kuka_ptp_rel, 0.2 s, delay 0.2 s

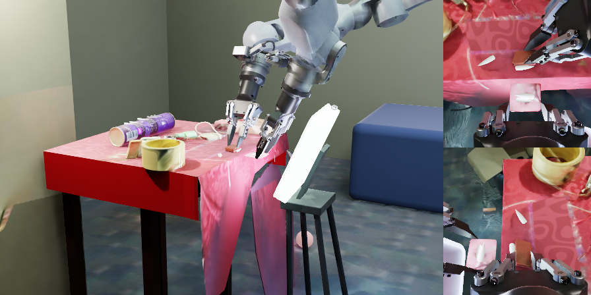R joints 3 71 -51 56 23 -24 -58, 574 32 14, 2 53 -85, 100 -4 0, 24. L joints -15 -63 82 -99 -133 0 -64, 490 43 7, 44 -1 -90, -3 -100 0, 50. Camera -10 1180 347, 46 -85 -26, -88 -47 0

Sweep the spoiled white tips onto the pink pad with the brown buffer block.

R: PTP_REL {A1 -0.05, A2 0.12, A3 -0.01, A4 -0.19, A5 -0.02, A6 0.08, A7 0.03}
R: GRIP(9.8)
L: GRIP(35.7)
